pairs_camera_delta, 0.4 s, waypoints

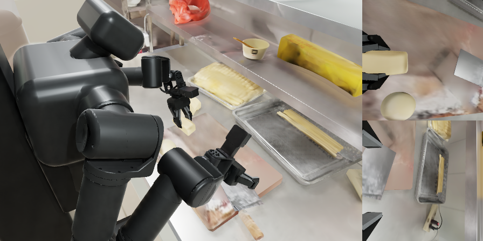R 192 149 810, 63 14 76, 62 51 -60, 107. L 13 10 1132, 24 91 34, -77 39 -51, 40. Camera 818, 0 -78 -63

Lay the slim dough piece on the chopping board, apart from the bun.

L: position x=+17 y=+36 z=-23 rotation rx=+0.2 ry=+4.8 rz=+3.1 grip=-12
